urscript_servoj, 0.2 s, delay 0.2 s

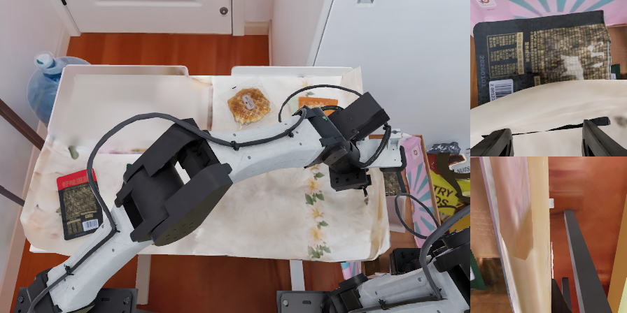R joints -67 98 20 -11 -2 23, 72 -382 -89, 4 1 -100, -100 0 -4, 4. L joints -59 141 112 -29 15 26, 265 -300 15, 3 -56 -83, -100 -1 -3, 50. Camera -24 -51 707, 42 1 -91, 1 -100 0
servoj([-1.1708, 1.7127, 0.3489, -0.1998, -0.0434, 0.3998]) # right
rq_move(246) # right
servoj([-1.0338, 2.4682, 1.9526, -0.5140, 0.2701, 0.4606]) # left
rq_move(126) # left

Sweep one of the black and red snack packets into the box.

servoj([-1.1707, 1.7127, 0.3489, -0.2004, -0.0418, 0.3999]) # right
rq_move(255) # right
servoj([-1.0509, 2.5271, 2.0339, -0.5006, 0.2990, 0.4157]) # left
rq_move(128) # left
